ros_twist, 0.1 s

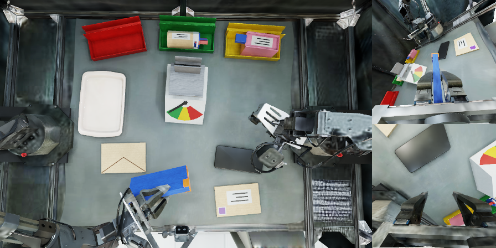R 33 -238 96, 4 20 -98, 56 81 19, 65. L -155 39 129, 45 -84 -30, -80 -23 -55, 17. Camera -10 -1 705, 7 -2 -100, 0 -100 2

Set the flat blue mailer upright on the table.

right_twist: {linear: {x: -0.088, y: 0.026, z: -0.026}, angular: {x: -0.17, y: -0.19, z: 0.29}}
right_gripper: {position: 0.066}
left_twist: {linear: {x: 0.067, y: -0.058, z: -0.014}, angular: {x: -0.05, y: 0.44, z: 0.08}}
left_gripper: {position: 0.000}
